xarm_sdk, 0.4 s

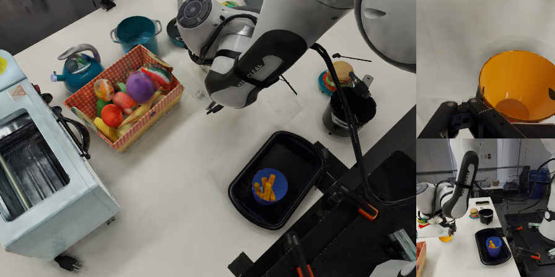R 590 -100 44, 0 -35 -94, 100 -3 1, 72. Camera 224 286 766, 35 -29 -89, -64 -77 -1
arm.set_servo_cartesian([590.5, -100.1, 43.6, 179.6, 20.3, 88.2])
arm.set_gripper_position(695)

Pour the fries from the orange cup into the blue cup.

arm.set_servo_cartesian([594.1, -98.5, 31.1, 180.6, 20.4, 89.2])
arm.set_gripper_position(308)
